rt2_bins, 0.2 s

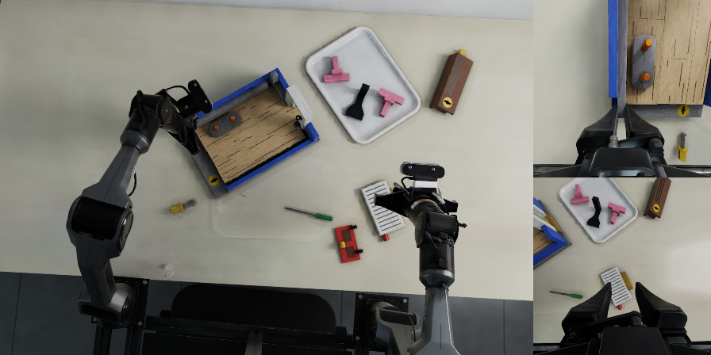R 281 -319 156, 40 0 -92, -2 -100 0, 41. L 414 176 58, 9 -20 -98, -83 -56 4, 12. Camera 127 -26 1315, 14 1 -99, 7 -100 0

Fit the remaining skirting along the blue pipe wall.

0 128 128 128 128 128 128 148 133 120 128 130 130 128 255
